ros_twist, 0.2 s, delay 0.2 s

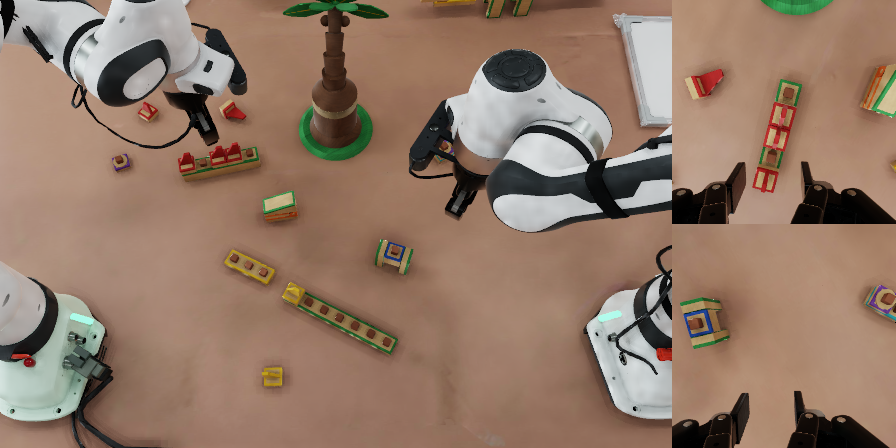R 187 -205 162, 0 0 -100, 86 -51 0, 42. L 343 254 151, 0 -2 -100, -88 -48 1, 50. Camera -236 -6 1048, 40 2 -92, 0 -100 -2

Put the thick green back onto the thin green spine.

right_twist: {linear: {x: -0.001, y: 0.002, z: -0.002}, angular: {x: 0.00, y: 0.00, z: 0.00}}
right_gripper: {position: 0.043}
left_twist: {linear: {x: -0.002, y: 0.000, z: -0.040}, angular: {x: -0.01, y: 0.02, z: -0.26}}
left_gripper: {position: 0.050}
